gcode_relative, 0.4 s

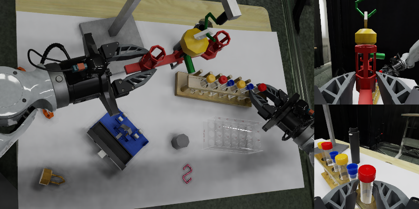R 385 -432 100, 77 55 -31, 58 -81 0, 24. L 381 -47 300, 26 -96 0, -96 -26 0, 29. Camera 149 203 924, 22 -38 -90, -10 -93 37

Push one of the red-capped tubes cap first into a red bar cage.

T1 G91 G1 X-0.4 Y-2.4 Z-0.4 A0.0 B0.0 C0.0 S0.0
T2 G91 G1 X0.0 Y0.0 Z0.0 A0.0 B0.0 C0.0 S0.5
